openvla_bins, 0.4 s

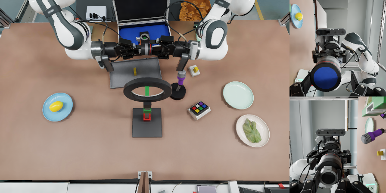R -28 -234 702, 100 -1 -1, 2 32 95, 36. L 28 -240 693, -100 -8 2, 1 -34 -94, 77. Camera 943, -1 -33 -94

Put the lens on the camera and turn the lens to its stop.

128 128 128 128 128 128 0 120 128 128 128 127 128 220
